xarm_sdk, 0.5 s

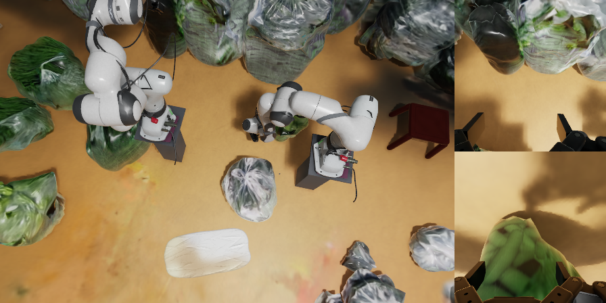R 228 -194 121, 35 -53 -77, 84 54 1, 88. L 344 527 905, 48 0 -88, 1 -100 1, 88. Camera -595 -11 1901, 32 5 -95, 20 -98 2
right.set_servo_cartesian([228.5, -194.2, 120.6, 179.4, 39.7, 122.1])
right.set_gripper_position(850)
left.set_servo_cartesian([344.4, 526.8, 905.3, 179.6, -28.7, 0.9])
left.set_gripper_position(848)

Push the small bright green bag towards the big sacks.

right.set_servo_cartesian([255.8, -224.8, 129.2, 179.1, 41.5, 118.3])
